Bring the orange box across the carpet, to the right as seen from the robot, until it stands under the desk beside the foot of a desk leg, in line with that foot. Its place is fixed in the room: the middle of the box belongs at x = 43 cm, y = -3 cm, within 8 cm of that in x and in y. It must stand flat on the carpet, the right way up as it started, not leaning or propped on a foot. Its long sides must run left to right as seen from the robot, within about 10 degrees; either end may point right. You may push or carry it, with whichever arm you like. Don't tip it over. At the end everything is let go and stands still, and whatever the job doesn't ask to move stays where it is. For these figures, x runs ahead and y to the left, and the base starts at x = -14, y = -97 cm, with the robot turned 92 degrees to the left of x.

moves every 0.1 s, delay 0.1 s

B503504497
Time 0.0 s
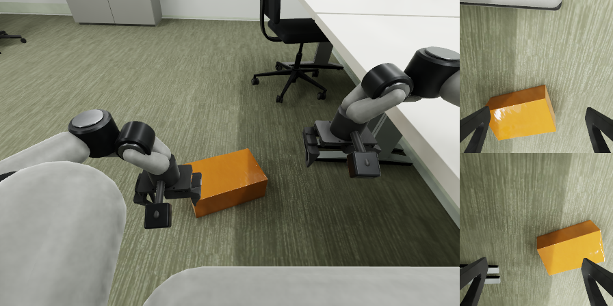C546 R555595333499600502400499501090e614539272 L469616320505600499400505495089e409560259

L502499500 B506508497
L502498500 B508512497
L501498500 B510515497
B511516497
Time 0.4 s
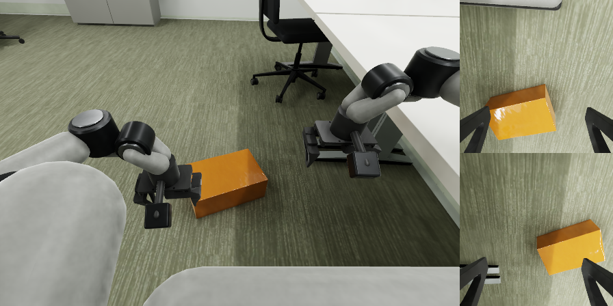C546 R555595333499600502400499501090e615539272 L469616320505600499400505495089e409560259

B511516497
B512516497
B512515497
B512515497
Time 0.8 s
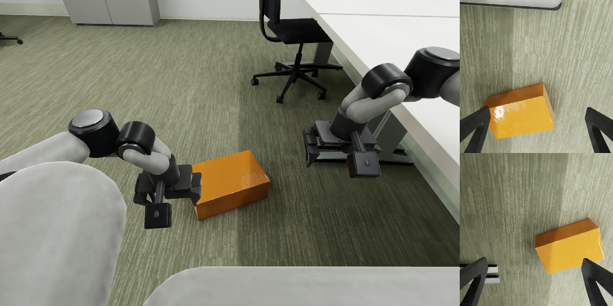C546 R555595333499600502400499501090e615539272 L469616320505600499400505495089e409560259

B512515497
B511516497
B511516497
B511516496
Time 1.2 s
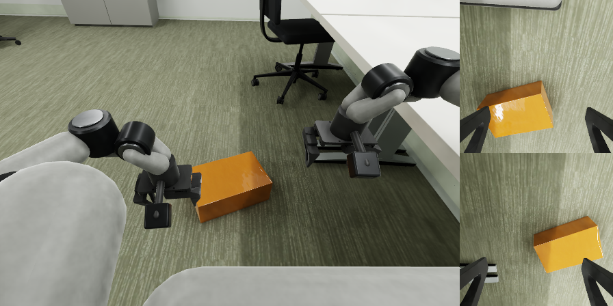C546 R555595333499600502400499501090e615539272 L469616320505600499400505495089e409560259

B512516497
B512515497
B512515497
B512515497
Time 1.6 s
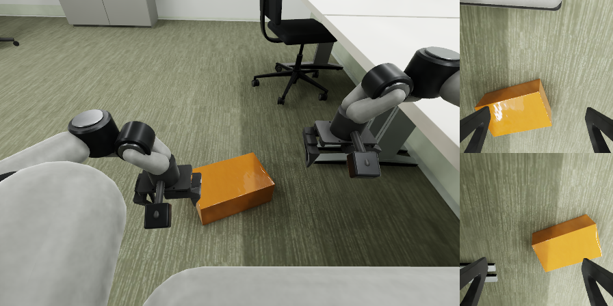C546 R555595333499600502400499501090e615539271 L469616320505600499400505495089e409560259

B511516497
B511516497
B511516496
B512516497
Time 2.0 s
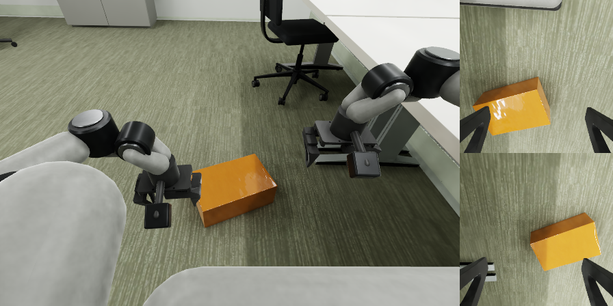C546 R555595333499600502400499501090e615539272 L469616320505600499400505495089e409560259

B512515497
B512515497
B512516496
B511516497
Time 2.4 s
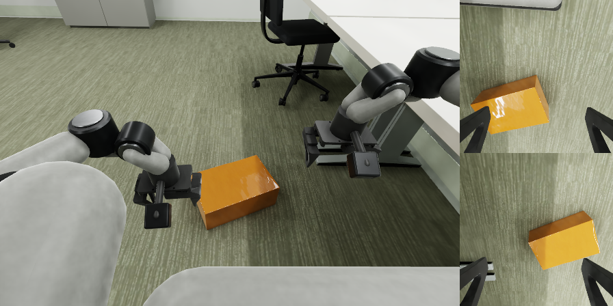C546 R555595333499600502400499501090e615539272 L469616320505600499400505495089e409560259

B511516497
B511516497
B512515497
B512515497
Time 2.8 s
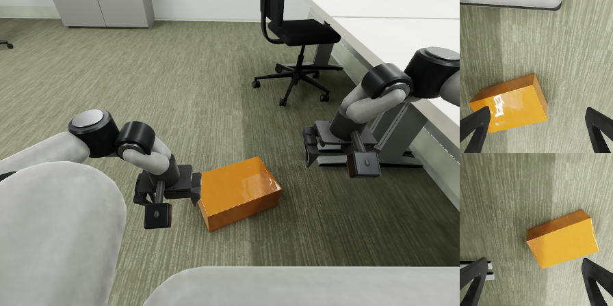C546 R555595333499600502400499501090e615539272 L469616320505600499400505495089e409560259

B512515497
B511516496
B511516496
B511516497
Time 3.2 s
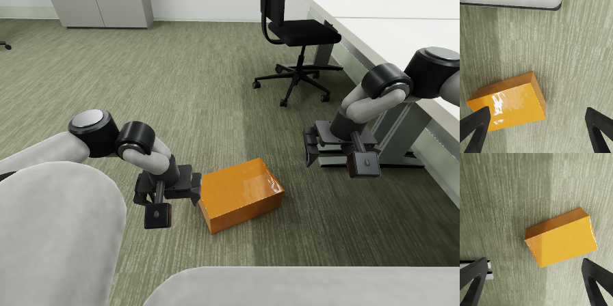C546 R555595333499600502400499501090e615539272 L469616320505600499400505495089e409560259

B512516497
B512516497
B512516497
B512515497
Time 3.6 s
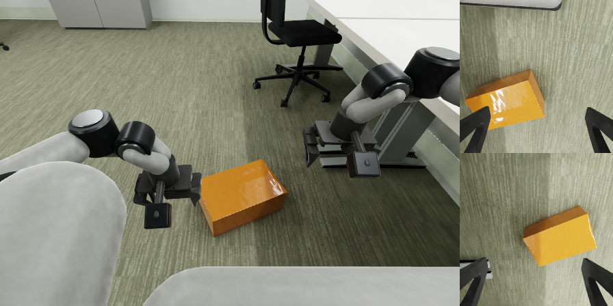C546 R555595333499600502400499501090e615539272 L469616320505600499400505495089e409560259

B511515497
B511515497
B511516497
B511516496
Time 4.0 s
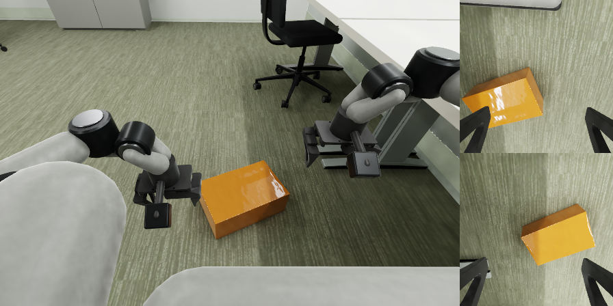C546 R555595333499600502400499501090e615539272 L469616320505600499400505495089e409560259

B512516496
B512516497
B512516497
B512516497
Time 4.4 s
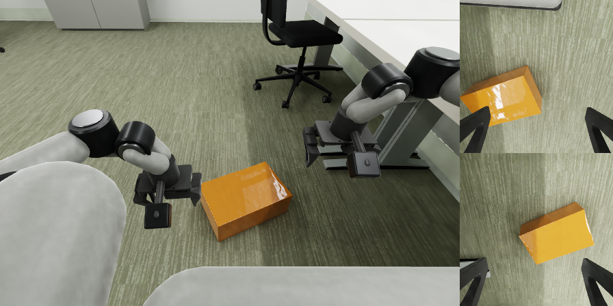C546 R555595333499600502400499501090e615539271 L469616320505600499400505495089e409560259

B511515497
B511515497
B511515497
B511516497
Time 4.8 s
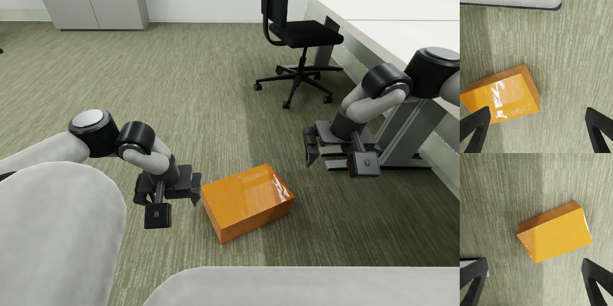C546 R555595333499600502400499501090e615539272 L469616320505600499400505495089e409560259

B512516496
B512516496
B512516497
B512516497
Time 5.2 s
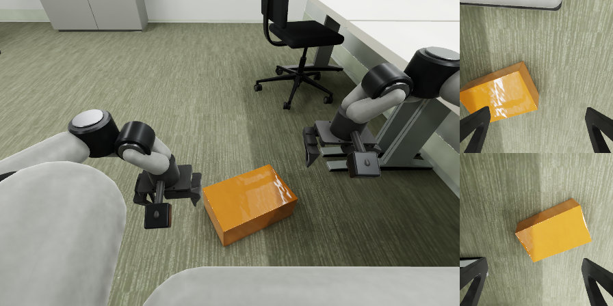C546 R555595333499600502400499501090e615539272 L469616320505600499400505495089e409560259

B511515497
B511515497
B511515497
B511516497
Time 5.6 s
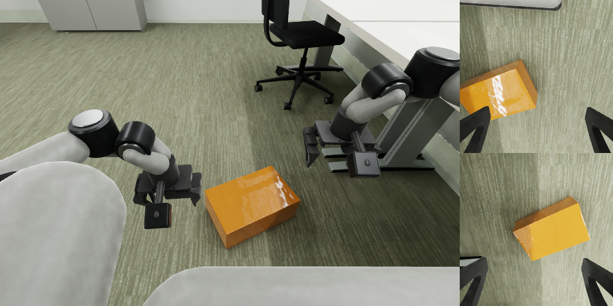C546 R555595333499600502400499501090e615539272 L469616320505600499400505495089e409560259

B512516497
B512516497
B512516497
B512516496
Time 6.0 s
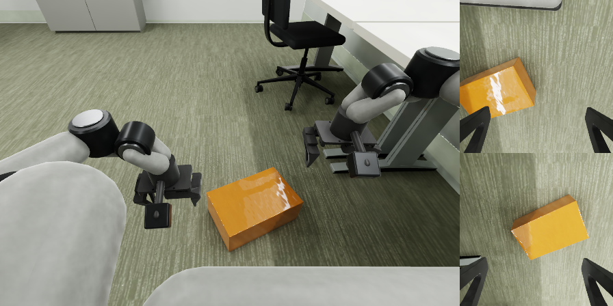C546 R555595333499600502400499501090e615539271 L469616320505600499400505495089e409560259

B511516496
B511516497
B511515497
B512515497
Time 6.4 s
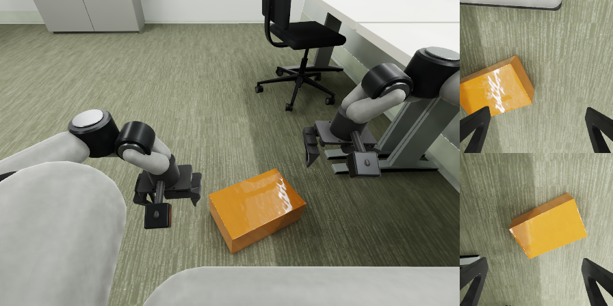C546 R555595333499600502400499501090e615539272 L469616320505600499400505495089e409560259

B512515497
B512516497
B511516497
B511516497
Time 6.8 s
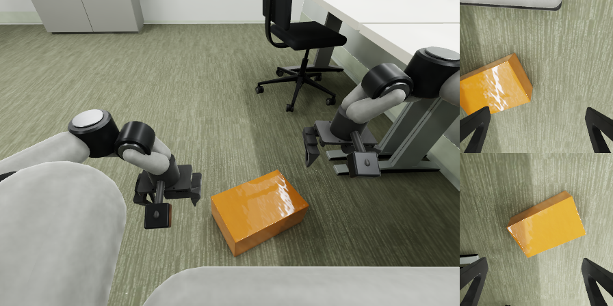C546 R555595333499600502400499501090e615539272 L469616320505600499400505495089e409560259

B511516497
B511516497
B512516497
B512516496
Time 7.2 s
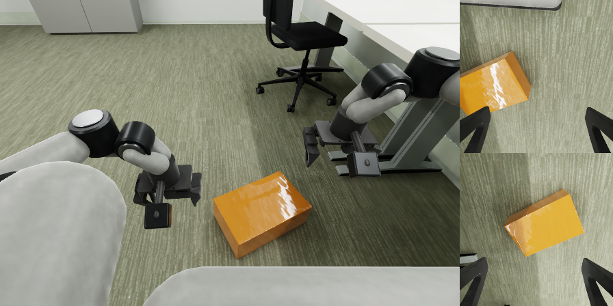C546 R555595333499600502400499501090e615539272 L469616320505600499400505495089e409560259

B512515496
B512515497
B511515497
B511516497
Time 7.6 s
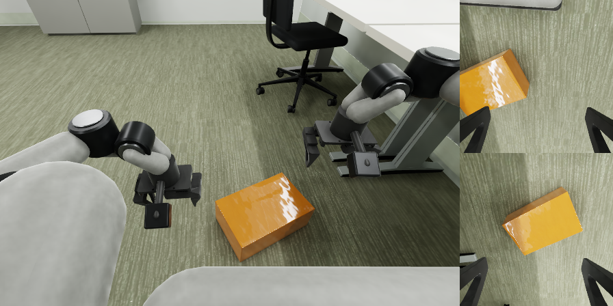C546 R555595333499600502400499501090e615539271 L469616320505600499400505495089e409560259

B511516497
B511516497
B512516497
B512516497
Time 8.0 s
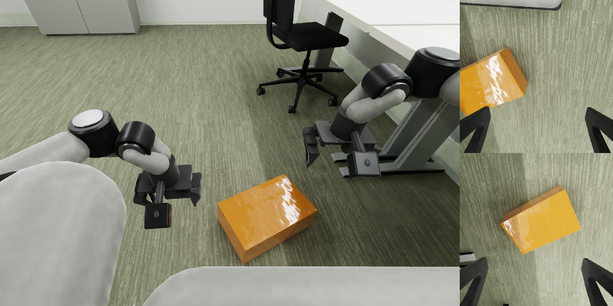C546 R555595333499600502400499501090e615539272 L469616320505600499400505495089e409560259

B512516497
B512516496
B511516496
B511515497
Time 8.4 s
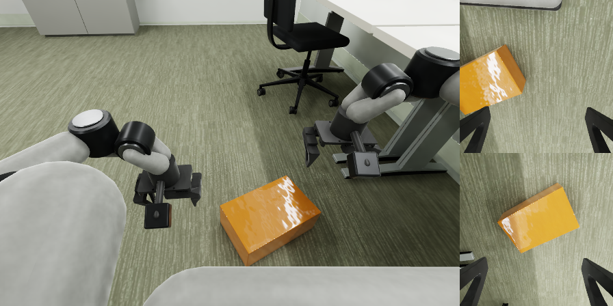C546 R555595333499600502400499501090e615539272 L469616320505600499400505495089e409560259

B511515497
B511515497
B512516497
B512516497
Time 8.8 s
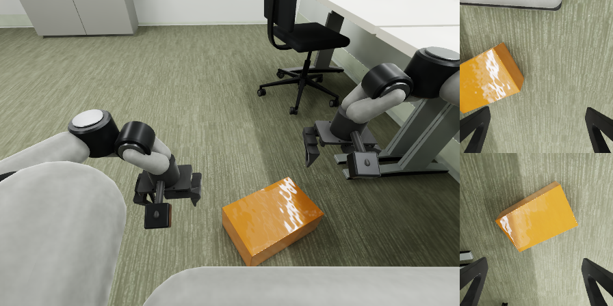C546 R555595333499600502400499501090e615539272 L469616320505600499400505495089e409560259

B512516497
B511516497
B511516496
B511516497
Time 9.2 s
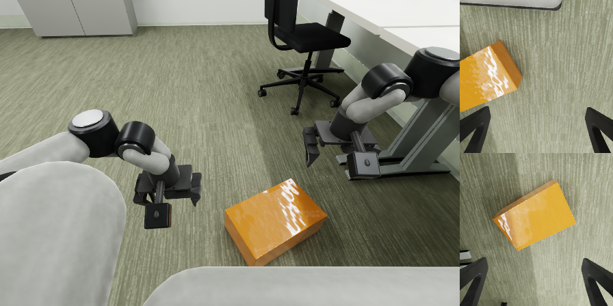C546 R555595333499600502400499501090e615539272 L469616320505600499400505495089e409560259

B511516497
B512515497
B512515497
B512515497
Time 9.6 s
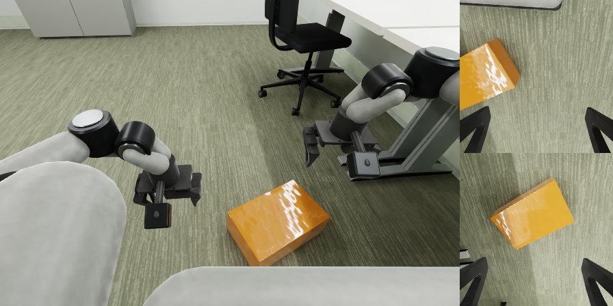C546 R555595333499600502400499501090e615539272 L469616320505600499400505495089e409560259

B511516497
B511516496
B511516496
B511516497
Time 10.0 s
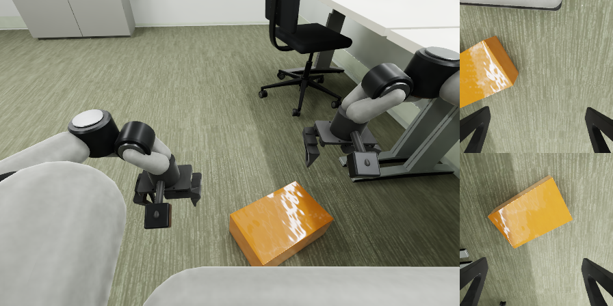C546 R555595333499600502400499501090e615539272 L469616320505600499400505495089e409560258

B509512498
B506508499
hold
hold
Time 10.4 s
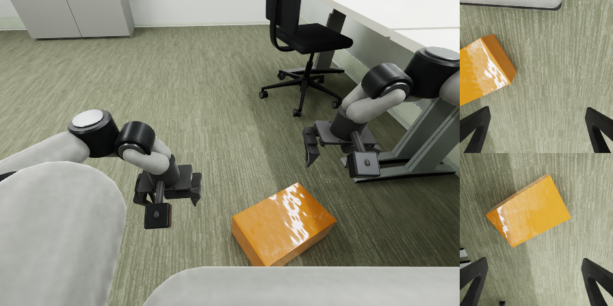C546 R555595333499600502400499501090e615539271 L469616320505600499400505495089e409561259

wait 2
L502501501499499499500e501502500
L507504504498496494500e502506501
L515507508495491488500e505511502
L523510513492485482500e507516504
L530511518491481477500e510520505
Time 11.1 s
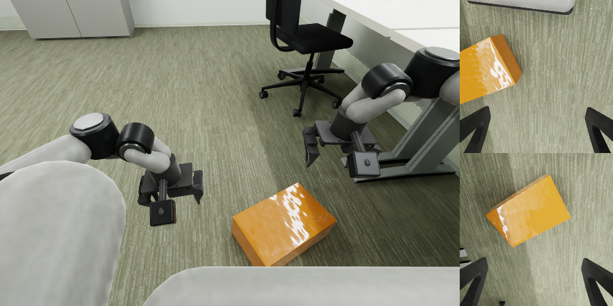C546 R555595333499600502400499501090e615539272 L474619322519598493403517483089e411564260

L534512526490478473500e513523507
L537515531488475471500e517527509
L539517536487472470500e520529511
L540519541487470471500e524529512
